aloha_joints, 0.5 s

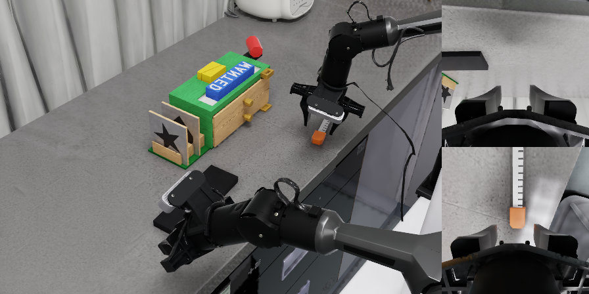R joints 29 90 -65 -2 65 -77, 273 -172 55, 13 -2 -99, -96 -26 -12, 54. L joints 8 49 -31 -4 29 6, 256 325 117, 74 6 -67, -8 100 1, 42. Camera -188 752 806, 49 -60 -63, -78 -63 0
[0.140, 0.857, -0.545, -0.078, 0.507, 0.105, 0.47, 0.499, 1.565, -1.137, -0.042, 1.138, -1.341, 0.61]

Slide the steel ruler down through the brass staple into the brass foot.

[0.139, 0.857, -0.546, -0.075, 0.507, 0.103, 0.49, 0.484, 1.640, -1.137, -0.045, 1.136, -1.362, 0.61]
